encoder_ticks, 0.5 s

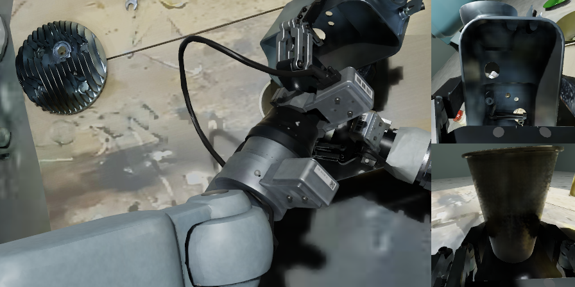R joints -24 70 -31 37 46 30 -50, 592 22 248, 36 92 -12, 93 -37 0, 58. L joints -39 -74 111 -95 -85 -9 -44, 659 -57 444, 84 -43 -33, -54 -62 -56, 89. Camera 449 -1 1067, 11 15 -98, 2 -99 -15
1775,2843,1700,2473,2576,2385,1479,58,1608,1204,3308,973,1085,1951,1549,89

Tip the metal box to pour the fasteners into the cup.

1775,2843,1700,2473,2576,2385,1479,17,1629,1206,3294,982,1122,1948,1524,48
